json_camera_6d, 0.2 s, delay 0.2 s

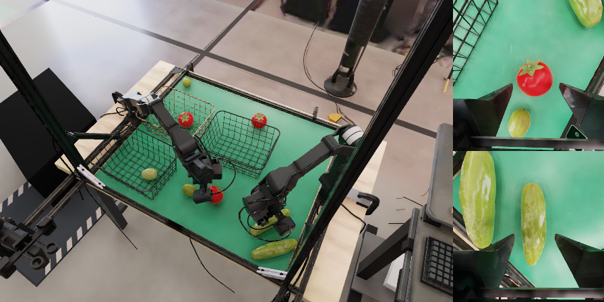R 158 237 1116, 2 59 81, -50 -70 52, 69. L -63 147 1168, 33 65 69, 5 71 -70, 79. Camera 1093, 0 -59 -81
{"right": {"position": [0.158, 0.237, 1.116], "rotation": [-0.868, 0.413, -0.275, -0.496, -0.697, 0.517], "gripper": 0.069}, "left": {"position": [-0.063, 0.147, 1.168], "rotation": [0.943, -0.262, -0.203, 0.048, 0.714, -0.699], "gripper": 0.079}}

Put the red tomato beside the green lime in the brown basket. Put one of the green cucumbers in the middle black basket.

{"right": {"position": [0.161, 0.255, 1.139], "rotation": [-0.863, 0.419, -0.282, -0.505, -0.694, 0.514], "gripper": 0.069}, "left": {"position": [-0.047, 0.165, 1.193], "rotation": [0.944, -0.257, -0.206, 0.038, 0.707, -0.707], "gripper": 0.080}}
